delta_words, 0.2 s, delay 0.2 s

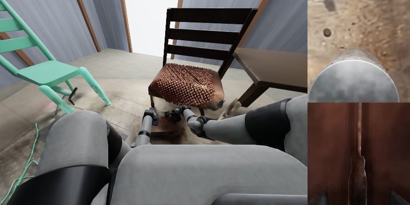R 187 741 484, -18 98 0, -3 -1 100, 46. L -23 718 448, 5 94 34, 99 0 -16, 89. Base. Camera 759, 0 72 70, 100 0 0

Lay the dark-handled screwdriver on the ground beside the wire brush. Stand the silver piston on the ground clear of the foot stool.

R right 1 down 1 tipaway 0 open 1 L away 2 tipaway 0 close 1 B500500500
